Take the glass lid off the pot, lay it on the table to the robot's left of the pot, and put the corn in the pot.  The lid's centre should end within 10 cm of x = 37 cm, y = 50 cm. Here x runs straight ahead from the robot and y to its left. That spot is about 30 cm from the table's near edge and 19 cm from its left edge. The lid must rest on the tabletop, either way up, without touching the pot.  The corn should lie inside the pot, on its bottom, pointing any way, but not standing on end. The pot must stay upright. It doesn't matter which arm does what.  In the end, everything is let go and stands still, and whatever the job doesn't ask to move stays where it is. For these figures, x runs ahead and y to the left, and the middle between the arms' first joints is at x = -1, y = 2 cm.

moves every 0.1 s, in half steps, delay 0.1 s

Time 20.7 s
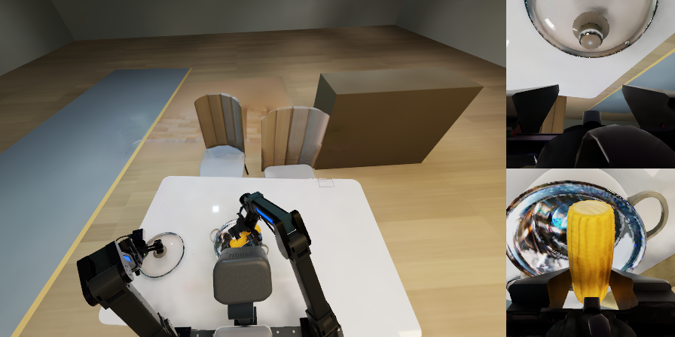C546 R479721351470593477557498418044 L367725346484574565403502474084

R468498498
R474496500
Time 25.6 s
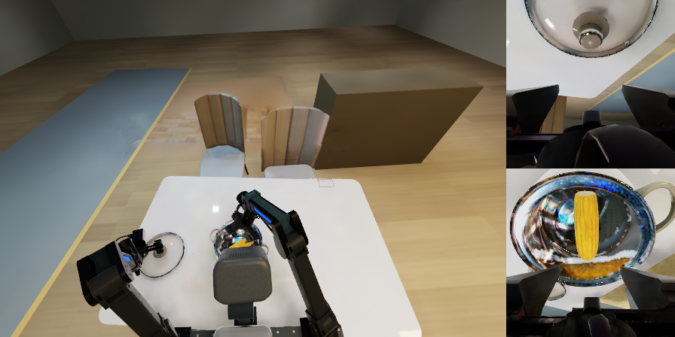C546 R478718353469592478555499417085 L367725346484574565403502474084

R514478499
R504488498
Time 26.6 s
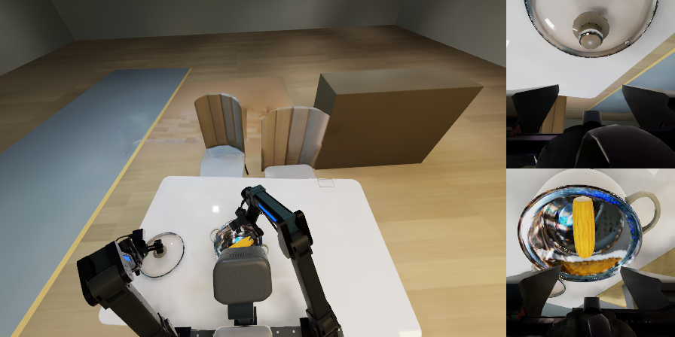C546 R482714354469592477556499417085 L367725346484574565403502474084

hold
hold
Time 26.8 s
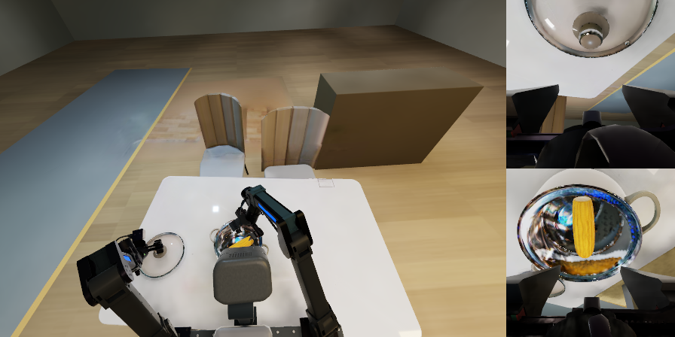C546 R482714354469592477556498417085 L367725346484574565403502474084

hold
hold
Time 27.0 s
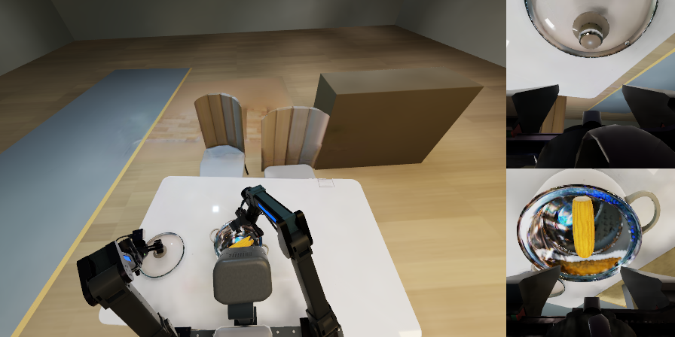C546 R482714354469592477556498417085 L367725346484574565403502474084

hold
hold
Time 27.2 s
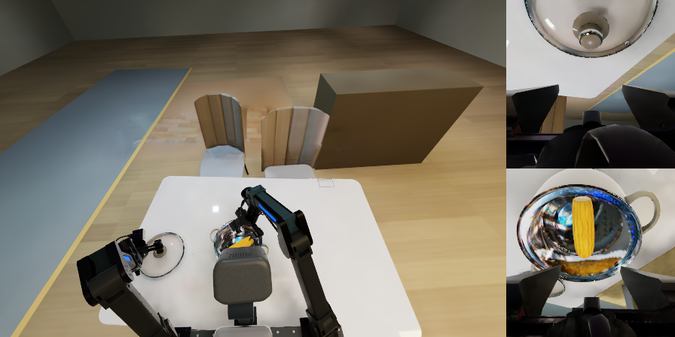C546 R482714354469592477556498417085 L367725346484574565403502474084

hold
hold
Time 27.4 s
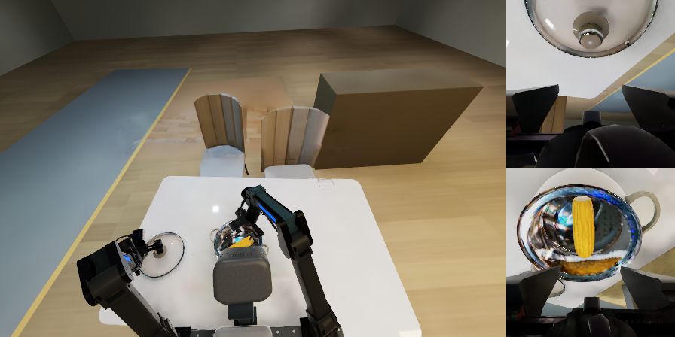C546 R482714354469592477556498417085 L367725346484574565403502474084

hold
hold
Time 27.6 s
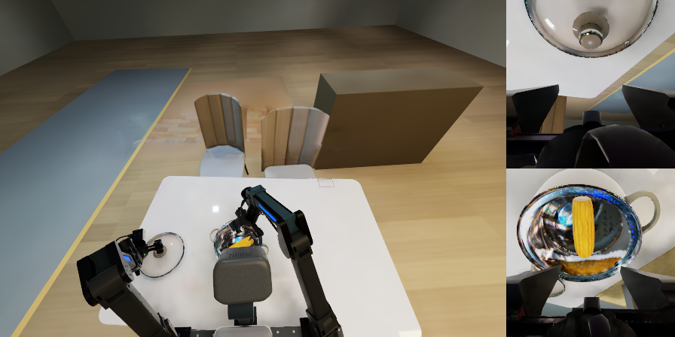C546 R482714354469592477556498417085 L367725346484574565403502474084

done
